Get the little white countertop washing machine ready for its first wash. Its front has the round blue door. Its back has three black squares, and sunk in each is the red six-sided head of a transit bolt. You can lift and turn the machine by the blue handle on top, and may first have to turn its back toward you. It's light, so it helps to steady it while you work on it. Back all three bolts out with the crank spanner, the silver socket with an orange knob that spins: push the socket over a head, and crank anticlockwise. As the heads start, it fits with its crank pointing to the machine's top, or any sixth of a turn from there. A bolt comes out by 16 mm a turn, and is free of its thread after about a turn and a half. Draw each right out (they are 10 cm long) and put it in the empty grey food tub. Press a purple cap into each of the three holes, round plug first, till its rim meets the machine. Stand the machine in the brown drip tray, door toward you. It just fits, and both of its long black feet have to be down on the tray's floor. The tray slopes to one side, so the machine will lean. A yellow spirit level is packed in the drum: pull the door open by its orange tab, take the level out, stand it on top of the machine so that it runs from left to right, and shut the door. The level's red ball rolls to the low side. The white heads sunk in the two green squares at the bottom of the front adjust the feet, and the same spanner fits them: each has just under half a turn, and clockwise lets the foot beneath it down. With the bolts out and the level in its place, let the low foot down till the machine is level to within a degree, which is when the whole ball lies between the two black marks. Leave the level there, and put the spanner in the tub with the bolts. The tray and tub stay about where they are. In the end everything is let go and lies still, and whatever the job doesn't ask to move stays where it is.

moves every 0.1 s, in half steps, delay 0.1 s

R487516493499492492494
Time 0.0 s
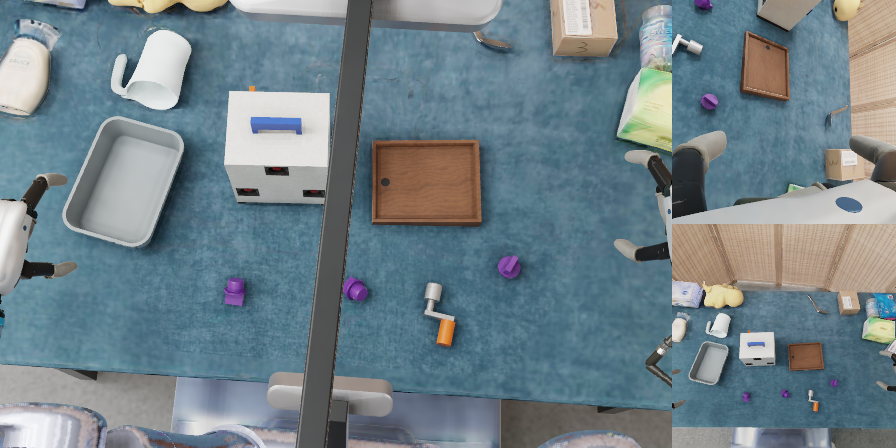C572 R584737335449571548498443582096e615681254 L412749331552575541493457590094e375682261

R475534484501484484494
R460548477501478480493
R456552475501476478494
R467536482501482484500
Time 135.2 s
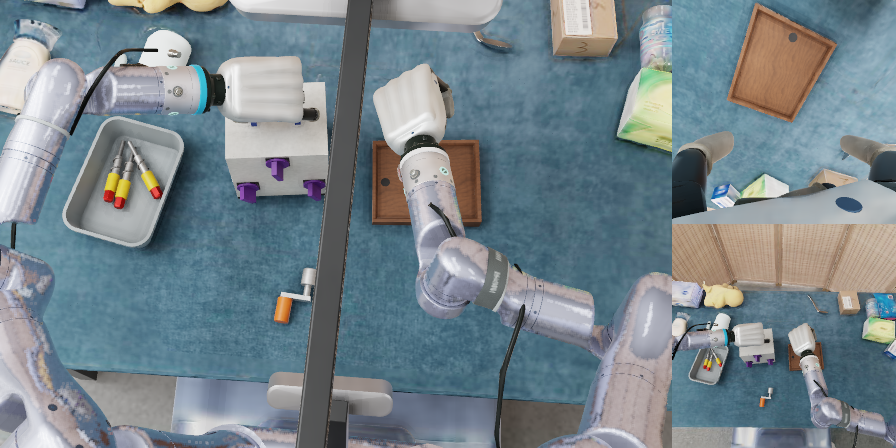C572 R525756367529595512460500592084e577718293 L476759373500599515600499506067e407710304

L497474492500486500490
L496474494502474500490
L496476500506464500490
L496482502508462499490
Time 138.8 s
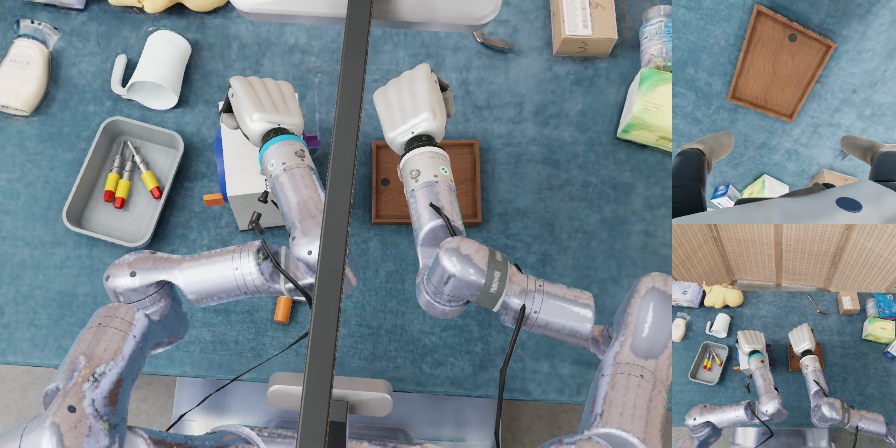C572 R525756367528595512460500592084e577718293 L472759365484599499486499599084e445723305

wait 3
L504472502
L508444501
L494442500500512498500
L474458498498526496500e425476523
L458476501496532496500e397478513
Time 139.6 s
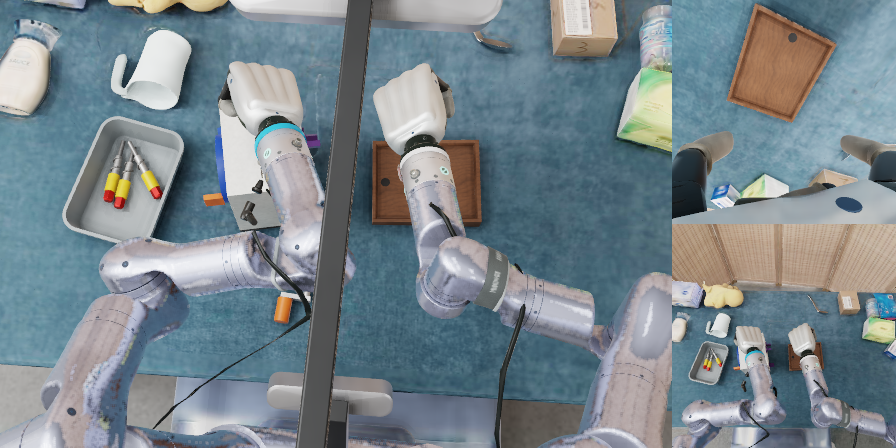C572 R525756367528595512460500592084e577718293 L471749365486599500495500600084e439720307

L458482503496536498500
L458488501498536496500
Re501488508 L458488501500534496500
R470498498500506502500e470490524 L452492499500534496500
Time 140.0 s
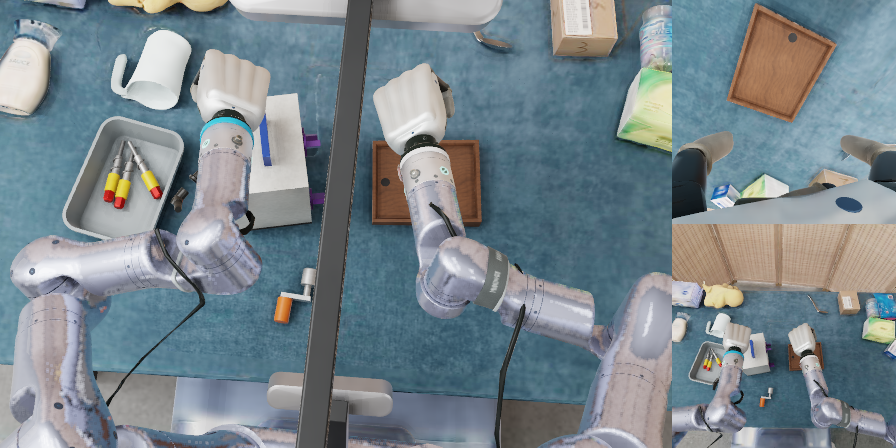C572 R525756367527595512461500592084e574718294 L462746365487599501522502598085e416717303

R442496498500508502500 L450492497500536494500
R422496495498508506500 L450494495502530496500
R424494497498510506500 L455494493504524496500
R424494497498510506500e416474536 L459496491502522496500
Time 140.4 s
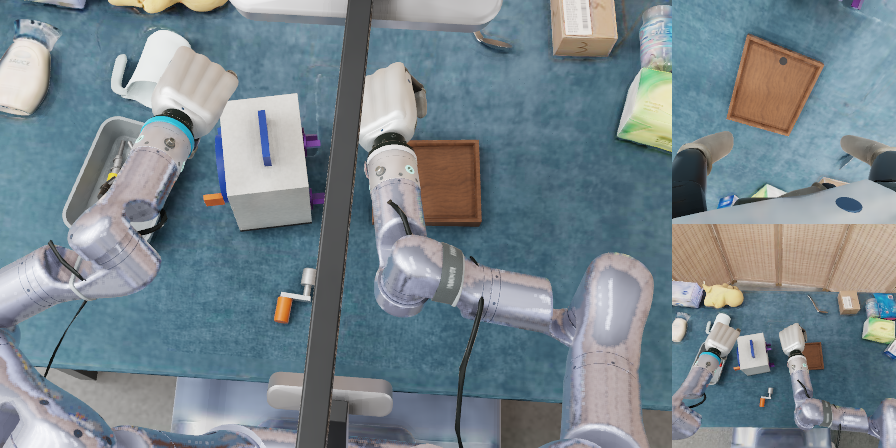C572 R512755367526596509467500594084e563716299 L452745364490599505543500590085e396713290

R450498495498506504500e450466531 L476496494500514498500
R456494497500506500500 L473498492502514498500
R444494500500510504500 L465500488502520498500e453464433
R422494495499508508500 L451500485500520498500
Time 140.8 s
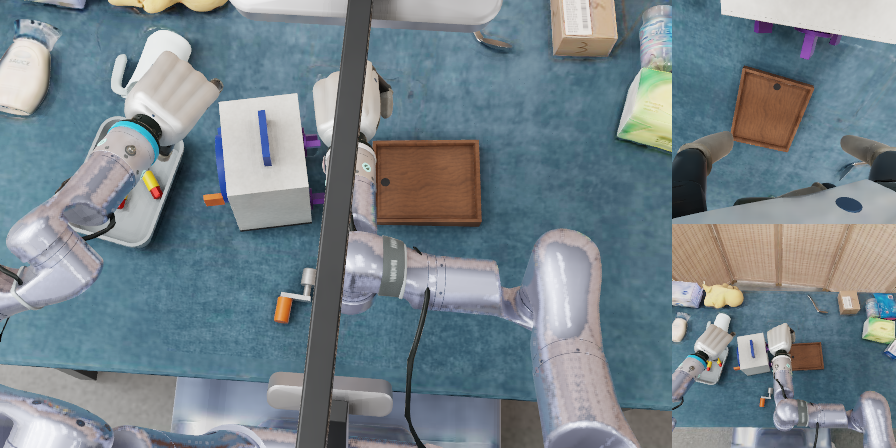C572 R501754367523597507473500596084e550712303 L446745362491599507555499583085e385707279

R452496497498506504500e447464516 L471498492500512498500
R452496497498506504500e445454516 L473500488502512500500
R446492502500510502500 L467502480502520502500
R432490499500510504500 L458502479500518500500
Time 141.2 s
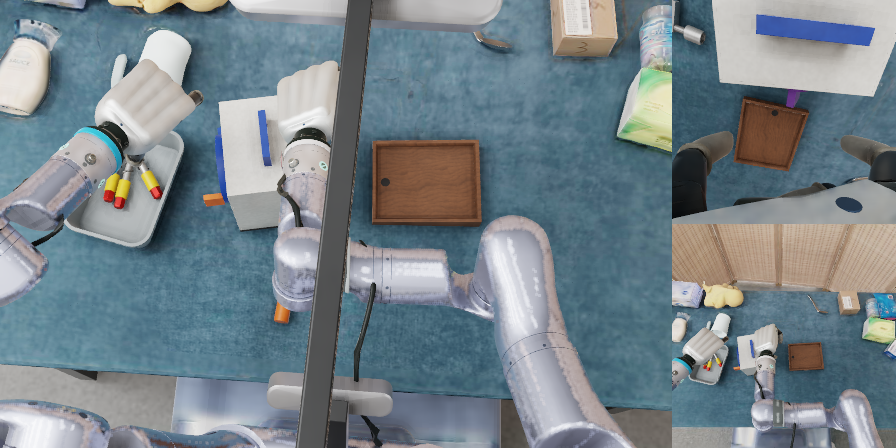C572 R489753367520598505478499598085e537707305 L439745359490599510566499575085e379693270

R449498493498506504500 L471500488500512498500
R460498495498504504500e454466497 L479500489500510498500
R462496499500506504500e454460497 L481500489500510500500
R464490502 L478494493500508500500e531386538
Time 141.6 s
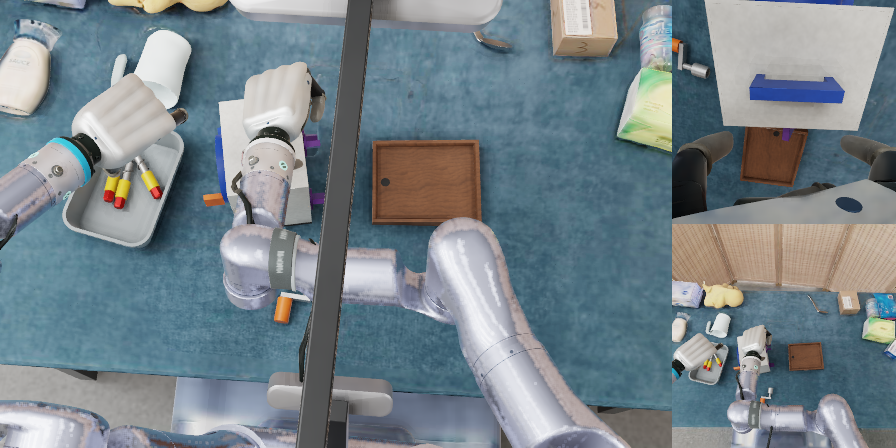C572 R480753366517599503483500599085e526702303 L435745356493599510572498569085e377670269

R472494502500502500500 L484494495504510506500
R476498498498504502500 L488498495504510506500
R478498497 L492500495502506502500e511478509
R482498497e478476495 L490500497502506504500
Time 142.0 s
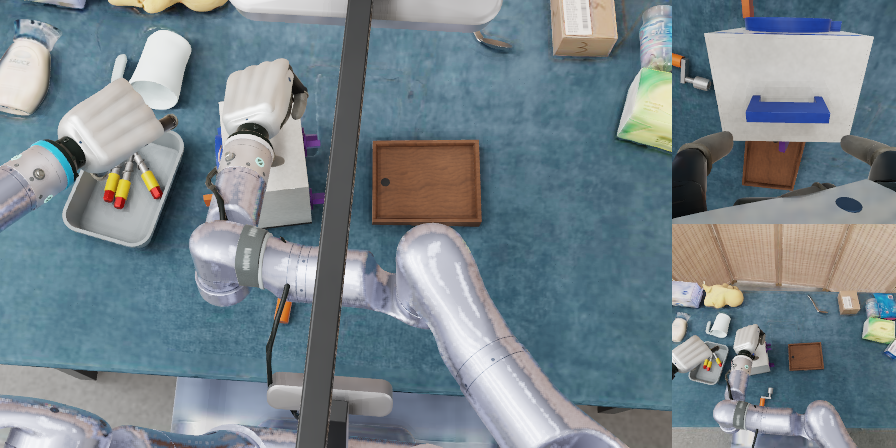C572 R475752366517599502485501599085e519698301 L432745354491599512576499565085e381658273

R484498499500502502500e480474495 L494500496
R488492503 L492500499502504502500
R486494503502502502500 L494500496502506500500
R488498501 L494500498
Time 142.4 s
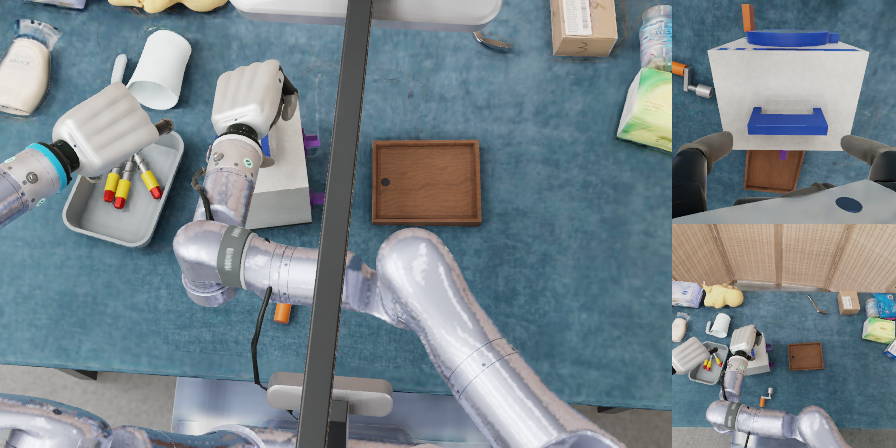C572 R473752366516599502486501599085e516696300 L431745353492599513578498563085e382656274

R492500499
R496498498e494490498
Re496490500
R498496504
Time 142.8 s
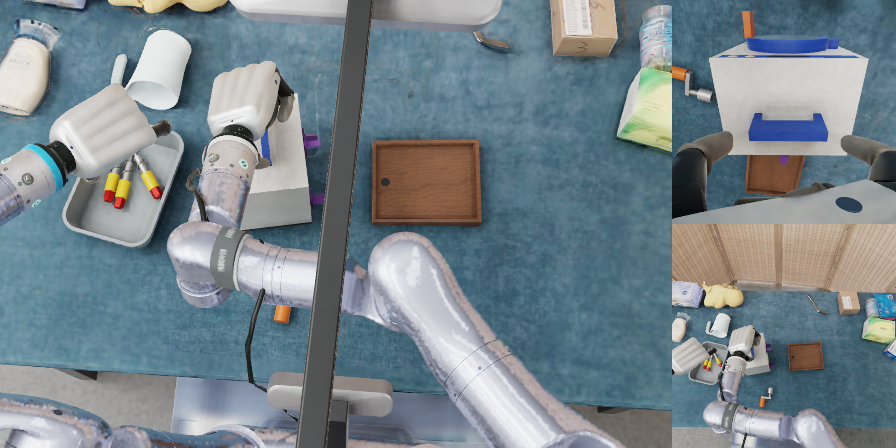C572 R472752365516599502486501599085e514695299 L431745353492599513579498562085e382655274

hold
hold
hold
hold
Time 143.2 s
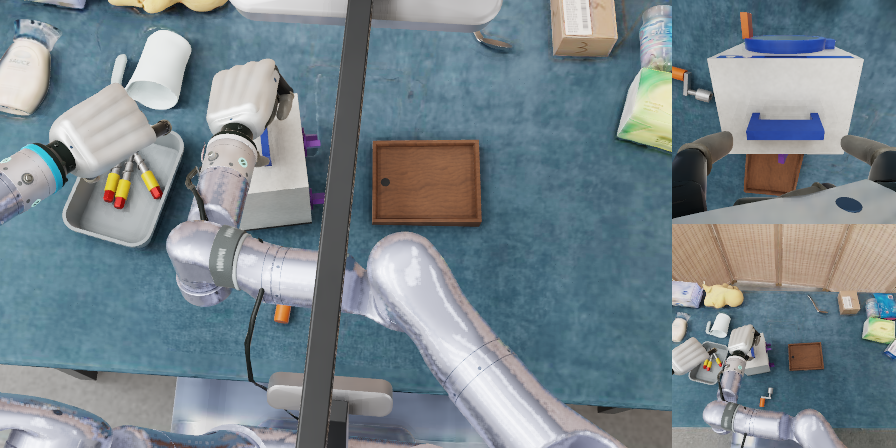C572 R472752366516599502486500599085e514694299 L430745353492599513579498562085e382655274

hold
hold
hold
R502510500
R502518500
